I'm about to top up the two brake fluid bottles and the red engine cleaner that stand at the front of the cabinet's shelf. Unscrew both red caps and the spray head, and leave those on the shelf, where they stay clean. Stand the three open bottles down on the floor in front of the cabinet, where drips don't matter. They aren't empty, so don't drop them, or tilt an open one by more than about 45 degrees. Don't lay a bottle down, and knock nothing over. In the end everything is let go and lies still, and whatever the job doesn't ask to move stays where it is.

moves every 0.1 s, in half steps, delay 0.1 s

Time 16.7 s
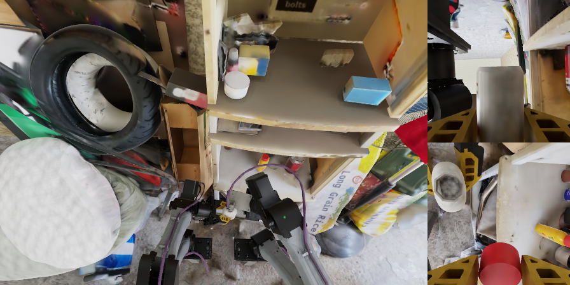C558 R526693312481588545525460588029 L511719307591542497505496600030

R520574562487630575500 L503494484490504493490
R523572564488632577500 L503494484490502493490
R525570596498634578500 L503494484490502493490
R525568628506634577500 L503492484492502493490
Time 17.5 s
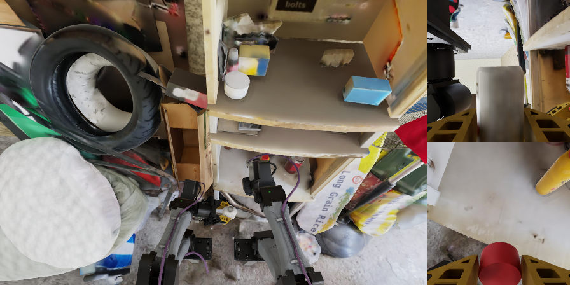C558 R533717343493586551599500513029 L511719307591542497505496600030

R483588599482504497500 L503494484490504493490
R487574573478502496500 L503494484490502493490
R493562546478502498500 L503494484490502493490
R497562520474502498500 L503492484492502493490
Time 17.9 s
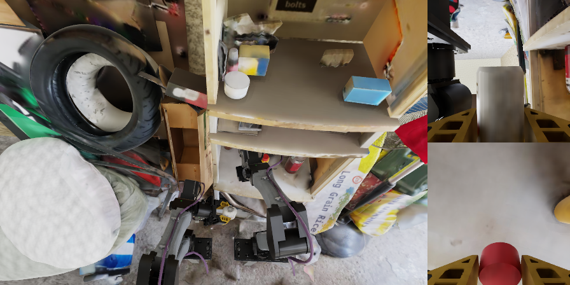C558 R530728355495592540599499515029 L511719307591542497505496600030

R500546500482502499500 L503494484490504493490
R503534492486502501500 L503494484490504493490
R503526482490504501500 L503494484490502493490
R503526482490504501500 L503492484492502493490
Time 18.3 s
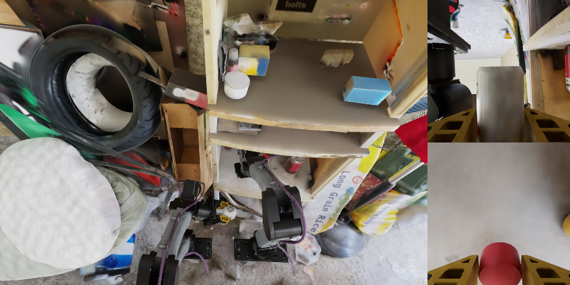C558 R530732359496594535599499515029 L511720306591542497505497600030

R505526482490504501500 L503492484492502493490
R505526482490504501500 L503494484490502493490
R505526482490504501500 L503494484490502493490
R503526482490504501500 L503494484490502493490
R505526482490504501500 L503494484490502493490
R505526482490504501500 L503494484490502493490
R503526482490502501500 L503494484490504493490
R503526482490504501500 L503494484490502493490
R503526482490504501500 L503492486492502493490
R505524482490504501500 L503492486492502493490
R503524482490502501500 L503492488492502493490
R503524482490502501500 L503492488492502493490
R503524482490504501500 L503492488492502493490
R503524482490504501500 L503492488492502493490
R505524482490504501500 L503492488492502493490
R505524482490502501500 L503492488492502493490
R503524482490502501500 L503494492494502496490
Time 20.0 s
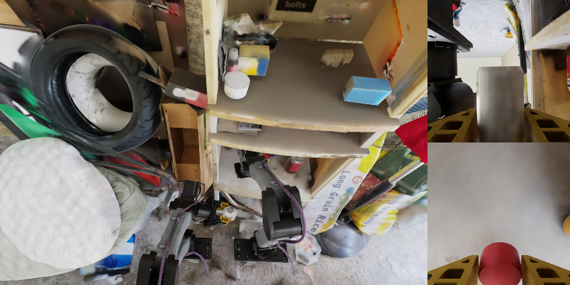C558 R530732359496594535599499515029 L511719306591541496505498600030

R503524482490504501500 L502496494
R503524482490504501500
R505524482490504501500
R505524482490502501500
R503524482490502501500
R503524482490504501500
R502534494496504502500
R502544506502504502500
R501558508
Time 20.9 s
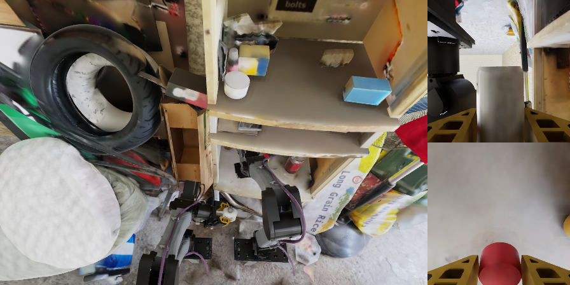C558 R530733359496594535599499515029 L512719305592539495505500600030

R502570504504502502500
R503574486496502502500
R506570474492504501500
R506554472490504501500
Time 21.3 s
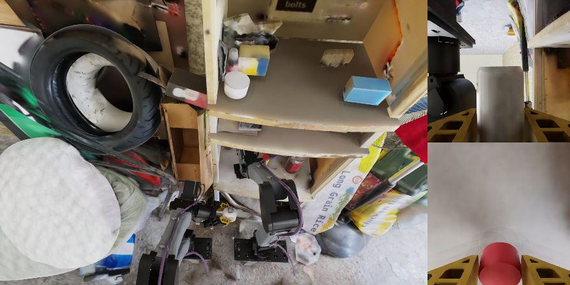C558 R529739361496593537599499515029 L512719305592539495506500600030

R506548468488504501500
R506542468488502501517
R506540466488502501517
R507520454488502501511
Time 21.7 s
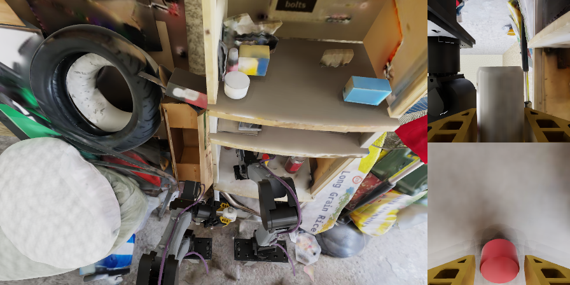C558 R529741360496593536599499515040 L512719305592539495506500600030

R510500445488502501500
R514468417490500501500
R518440393492500503500
R525436351488498503500
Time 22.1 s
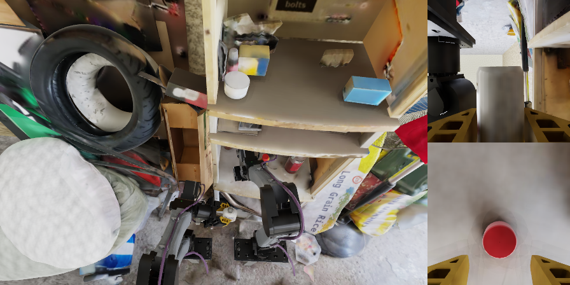C558 R530733355495592538599499515045 L512719305592539495506500600030

R529450318480498501500
R531468292472496500500
R532476284468496502500
R525476289468496502500
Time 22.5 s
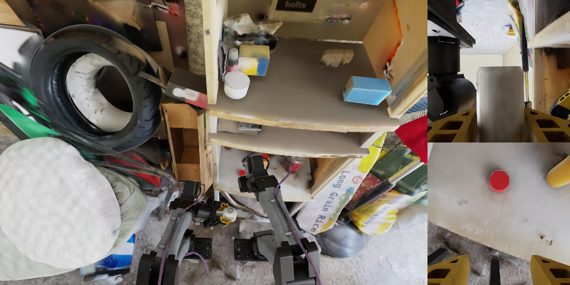C558 R533718337495590543598497517045 L512719305592539495506500600030

R513476292466492504500
R507468324472498500505
R504448360482506497505
R490444415496510498506
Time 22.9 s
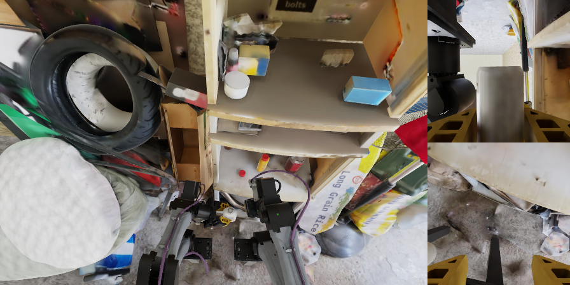C558 R535708311493591541598497521048 L512719305592539495506500600030

R491450455508518501500
R494464475508522503500
R495468484508524505500
R485476485504518504500
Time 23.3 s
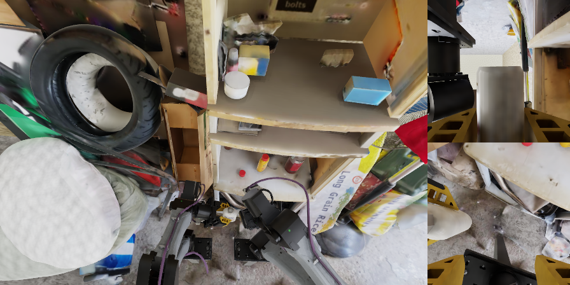C558 R529697303486589544595499531052 L512719305592539495506500600030

R473482486502510502500
R426494491500486504500
R384500498501464508500
R388514520505460508500
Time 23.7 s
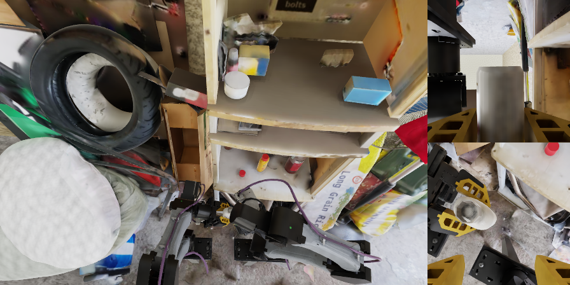C558 R520693299478588542590502543052 L512719305592539495506500600030

R397526535507460509500
R449546536500482500500
R492564529493504487500
R503556516491508487500
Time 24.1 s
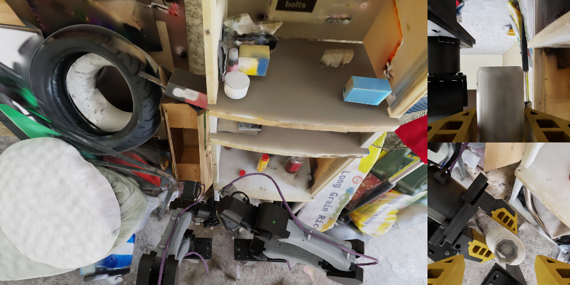C558 R510695304471586542585502553052 L512719305592539495506500600030

R502542506493504491500
R496532502494500498500
R496528500494502498500
R498530500492502497500
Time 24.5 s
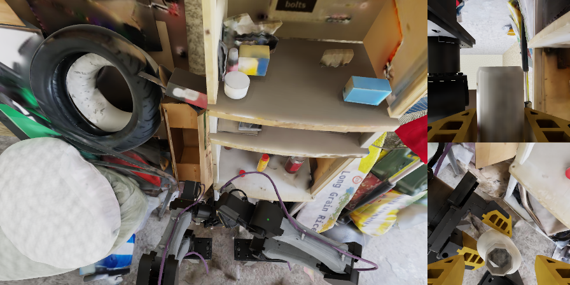C558 R510697305475587542585499552052 L512719305592539495506500600030

R498528498492502497500
R498528498492502497500
R498528498494502498500
R498528498494502498500
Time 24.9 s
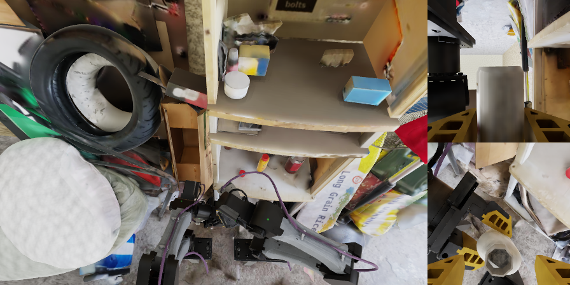C558 R510697305475587542586500552052 L512719305592539495506500600030

R498528498494502498500
R498528498494502498500
R498528500494502498500
R498524498494502498500
R498512500
R498508500
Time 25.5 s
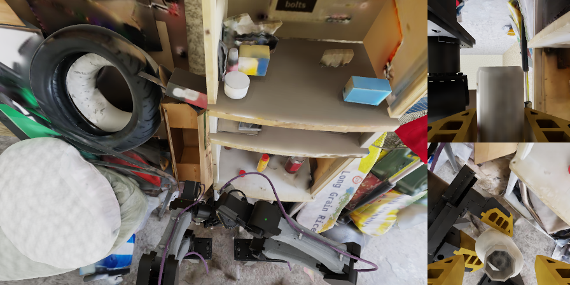C558 R510700305476588541585499552052 L512719305592539495506500600030

R498510500
R498510500
R498510500
R498510500
R500510500
R500508500
R500506500
hold
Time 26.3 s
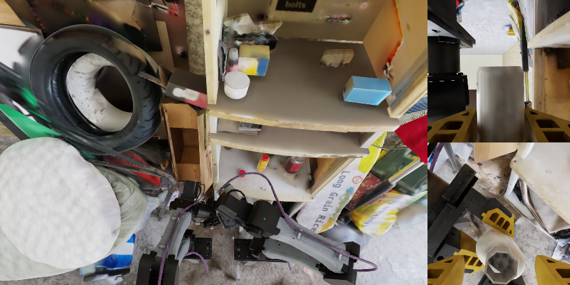C558 R510701305476588540585499552052 L512719305592539495506500600030

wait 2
R496504504498500502500
R491502507500498502500
R496500506500500502500
R500500502
R502502500500500498460
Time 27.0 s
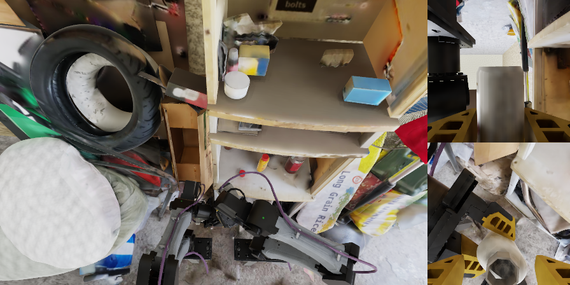C558 R509701306476588540586501551052 L512719305592539495506500600030

R502500500500498498460
R502500500500498498466
R500500498500498500477
R500500498500498500477
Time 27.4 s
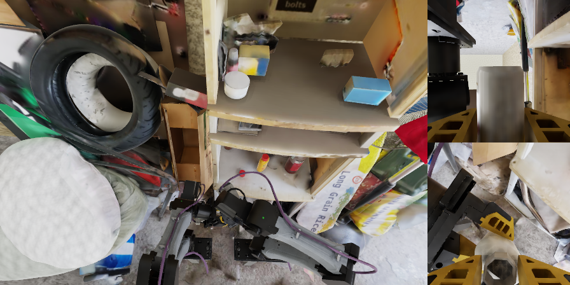C558 R509701306476589540586500550024 L512719305592539495506500600030

R500500498500498500477
L500500500502500500520
L500500500502500500520
L500500500500500500518
hold
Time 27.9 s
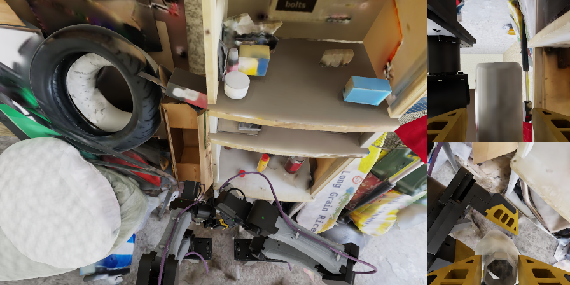C558 R509701306476589539586500551024 L512718305592539494506500600048

hold
R500496502 L498504502
R522498498500494496490 L498504502502500502540
R544502495496490494490 L498504502502500502540
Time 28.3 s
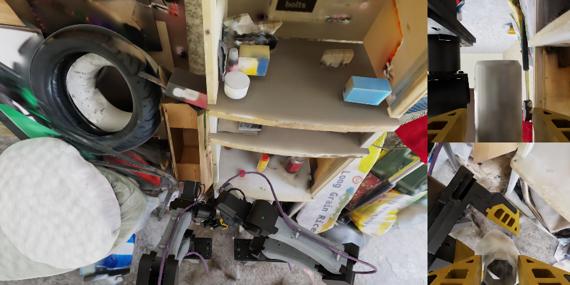C558 R509702306476589539586500551024 L512718305592539494506500600057

R561502494496490494490 L498502502502500502526
R569502491496486496490 L498502502502500502505
R561504490498484498490
R551504492498484500490
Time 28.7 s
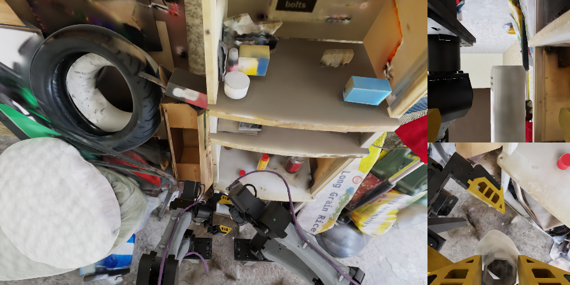C558 R519701307477588541587500549024 L512718305592539494506500600091

R541506493500482500490
R532502494502480504490
R532502496506482504490
R532502498506482504490
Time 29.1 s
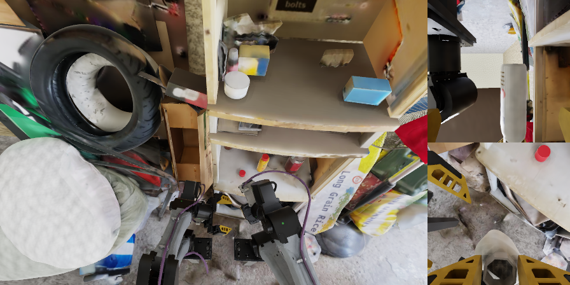C558 R529701309480588543589499545024 L512718304592539494506500600091

R534502500508482503490
R538502503508484503490
R555506510508490499490
R569510517508494499490
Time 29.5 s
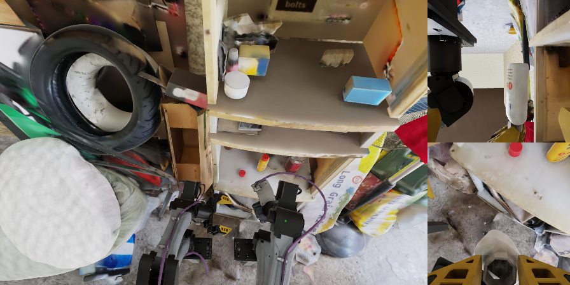C558 R540701311485587547592495538024 L512718304592539494507500600091

R609516520509504493490
R641522524511512489490
R666540512513522485490
R676554501513528483490
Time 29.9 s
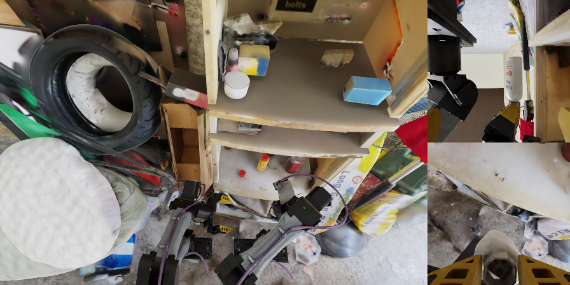C558 R561706311496588547597493522024 L512718304592539494507499600091

R666572478511526481490
R655582463509522481490
R639598458510520479490
R633608458510520477490
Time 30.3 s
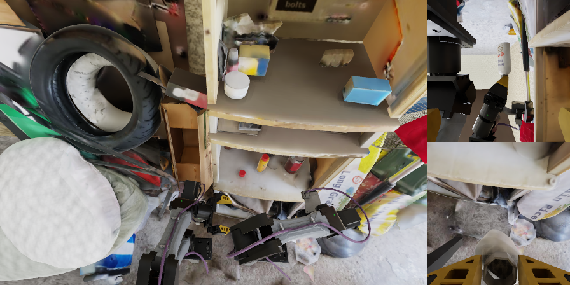C558 R586721304507589545600491502024 L512718305592539494506499600092

R617618468512516475490
R608624478512514473490
R585626492512510475490
R568624501512508477490
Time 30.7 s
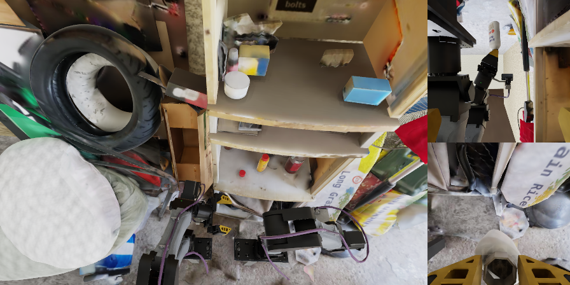C558 R600744297515589543599488490024 L512718305592539494506499600092

R551620510512504479490
R543618513512504479490
R533620514511500481490
R525624518511498483490
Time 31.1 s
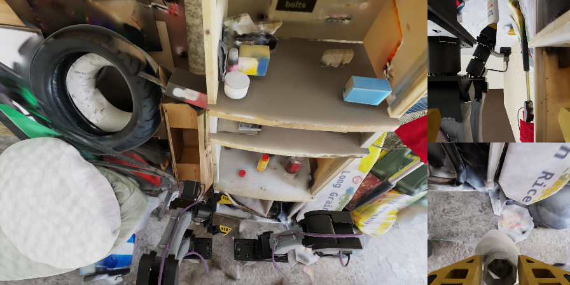C558 R602768296517589543598486489024 L512718305592539494506499600092

R498628522509488487490
R480630527509478487490
R450626530509462489490
R423626539509448491490
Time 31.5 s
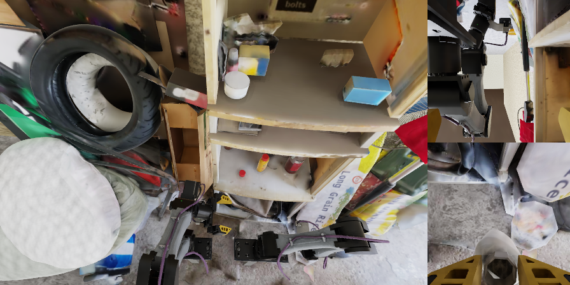C558 R595793296513589543599489493024 L512718305592539494506499600092

R399618541510444495490
R383616540512446503490
R381608532513462513490
R392606524513474521490
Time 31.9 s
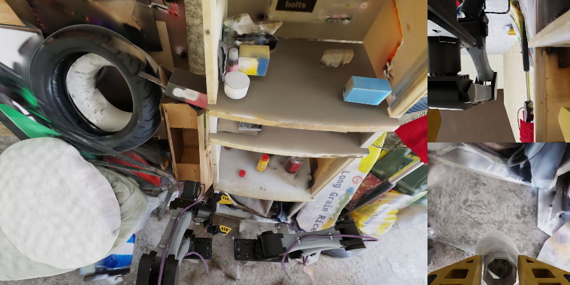C558 R578814300499590544598492518024 L512718305592539494506499600092

R419596516510488523490
R435590511508498525490
R451578508508502523490
R449570508508502523490
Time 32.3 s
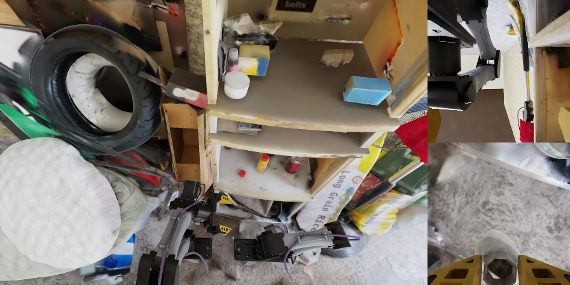C558 R570832301492589544597496525024 L512718305592539494506499600092

R449552508508502523490
R447538508508502523490
R451518508508502523490
R455506509509500521490
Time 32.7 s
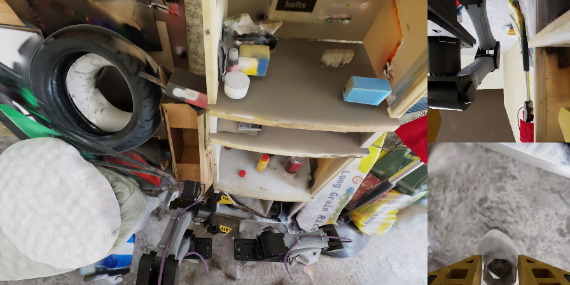C558 R570842301493589545597496525024 L512718305592539494506499600092

R455502509509500519490
R455502509507500519490
R455502509509500519490
R455502509509502519490
R457502509507502519490
R455502509507500519490
R455502509509502519490
R455502509509502519490
R456500503506498525525
R454498499506494529525
R464500501506498523522
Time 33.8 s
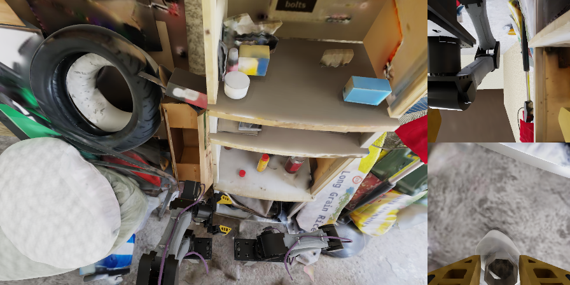C558 R570842301491589545596496526036 L512718305592539494506499600092

R476496504507504517500
R482472505507504513500
R482450505507502511500
R490410501507506513500
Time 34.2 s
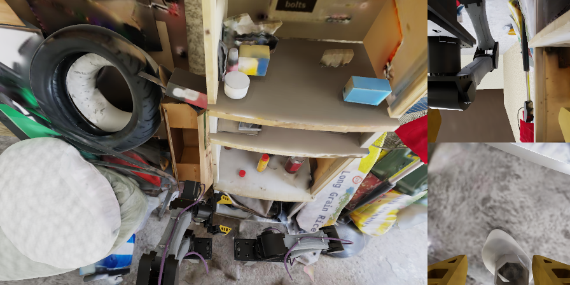C558 R570842300489589545596498527047 L512718305592539494506499600092

R500382500509512513500
R524364504509530517500
R540356507510544523500
R539354509512552529500
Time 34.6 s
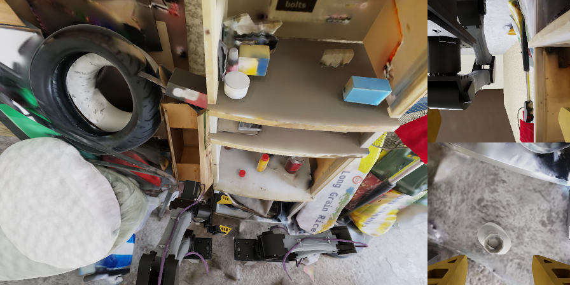C558 R576825299494589546598497520047 L512718305592539494506499600092

R533354508512556533500
R509354509511550539500
R489352509511542543500
R467352510511532545500
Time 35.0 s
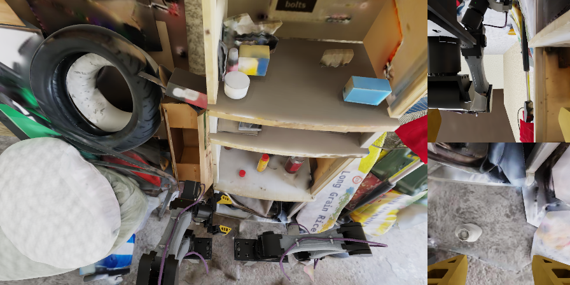C558 R590801298504588548600497497047 L512718305592539494506499600092

R451352508511524545500
R431354509513514547500
R417354510513508547500
R411356512513506547500
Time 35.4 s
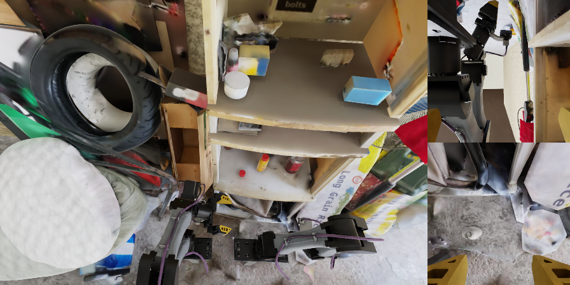C558 R594777298505587549599500489047 L512718305592539494506499600092

R407356515513504547500
R406354519513508545500
R408348525513512545500
R413348536513518539500
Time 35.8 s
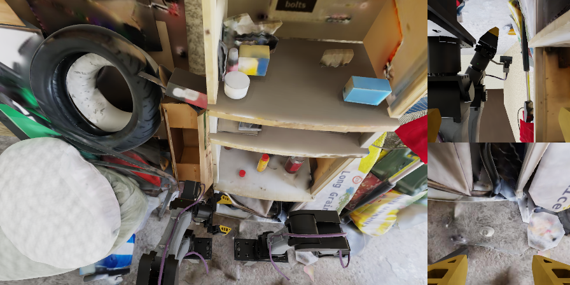C558 R589755299502586550599505488047 L512718305592539494506499600092

R414350546512524535500
R406368557510530531500
R405380561508538529500
R417398566509548521500
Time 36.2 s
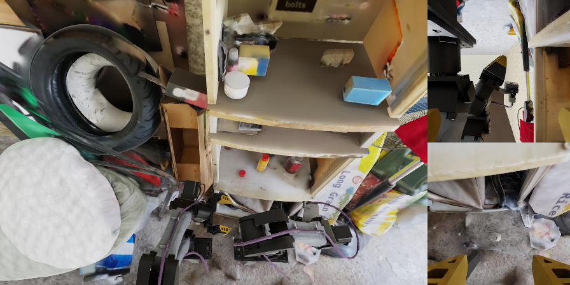C558 R582732305506585553598505481047 L512718305592539494506499600092

R433408563507558515500
R453422561508556505500
R472426556510556497500
R484436555515554491500
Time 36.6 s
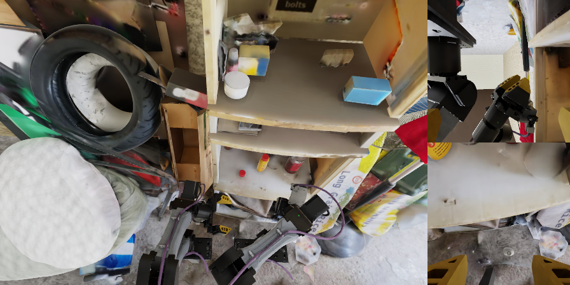C558 R567717319514581557596504471047 L512718305592539494506499600092

R492436560519552485500
R491434570529554484500
R488432577537556485500
R476430609549556492507
